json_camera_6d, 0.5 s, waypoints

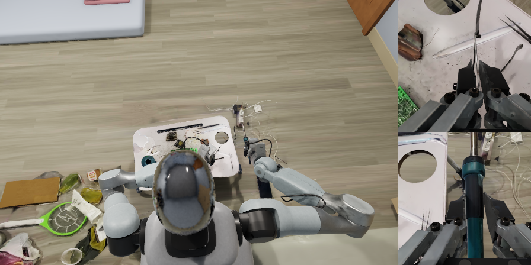R 265 69 1325, -8 -29 95, 99 -12 5, 19. L 82 126 1347, 39 -5 92, 78 55 -30, 7. Camera 1319, -1 -45 -89
{"right": {"position": [0.265, 0.069, 1.325], "rotation": [-0.098, -0.949, -0.298, 0.992, -0.117, 0.048], "gripper": 0.019}, "left": {"position": [0.082, 0.126, 1.347], "rotation": [0.490, -0.832, -0.260, 0.777, 0.552, -0.301], "gripper": 0.007}}

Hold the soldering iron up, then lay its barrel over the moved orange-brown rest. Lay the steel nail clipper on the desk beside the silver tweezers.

{"right": {"position": [0.265, 0.065, 1.324], "rotation": [-0.097, -0.947, -0.305, 0.992, -0.116, 0.046], "gripper": 0.000}, "left": {"position": [0.095, 0.148, 1.386], "rotation": [0.545, -0.790, -0.280, 0.724, 0.612, -0.319], "gripper": 0.000}}
